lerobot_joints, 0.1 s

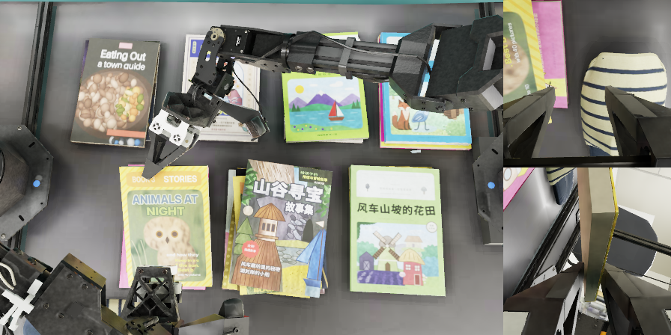R joints -18 47 -28 -105 -71 -25, -4 156 157, -81 48 -34, -38 1 92, 10. L joints -35 13 6 6 74 -37, -212 129 137, 12 -1 -99, -99 0 -12, 36. Camera -169 0 809, 25 2 -97, 2 -100 -2
{"right_j1.pos": -17.9, "right_j2.pos": 47.2, "right_j3.pos": -28.3, "right_j4.pos": -105.3, "right_j5.pos": -71.4, "right_j6.pos": -24.9, "right_grip.pos": 17, "left_j1.pos": -35.2, "left_j2.pos": 13.3, "left_j3.pos": 6.1, "left_j4.pos": 5.9, "left_j5.pos": 74.1, "left_j6.pos": -36.8, "left_grip.pos": 59}

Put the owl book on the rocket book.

{"right_j1.pos": -17.0, "right_j2.pos": 50.2, "right_j3.pos": -32.9, "right_j4.pos": -106.5, "right_j5.pos": -69.8, "right_j6.pos": -24.4, "right_grip.pos": 0, "left_j1.pos": -35.2, "left_j2.pos": 13.3, "left_j3.pos": 6.2, "left_j4.pos": 5.9, "left_j5.pos": 74.1, "left_j6.pos": -36.8, "left_grip.pos": 59}
